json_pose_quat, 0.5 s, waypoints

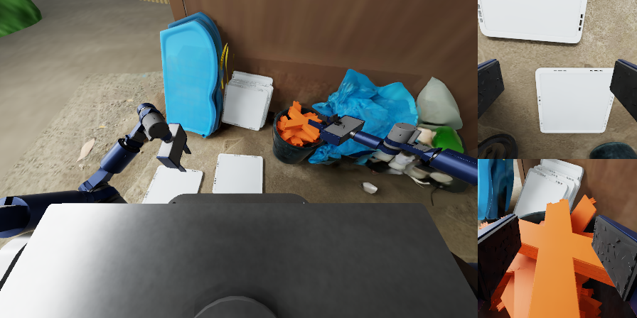R 638 -369 341, 78 51 -37, 55 -83 1, 55. L 449 244 275, 0 -5 -100, 100 -8 1, 86. Base. Camera 119 -2 906, 47 0 -88, 0 -100 0
{"right": {"position": [0.638, -0.369, 0.341], "rotation": [0.160, -0.791, -0.239, -0.540], "gripper": 0.055}, "left": {"position": [0.449, 0.244, 0.275], "rotation": [0.019, 0.735, 0.677, -0.015], "gripper": 0.086}, "base": [0.000, 0.000, 0.000]}

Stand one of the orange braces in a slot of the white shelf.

{"right": {"position": [0.633, -0.370, 0.298], "rotation": [0.169, -0.787, -0.234, -0.545], "gripper": 0.054}, "left": {"position": [0.449, 0.243, 0.275]}}
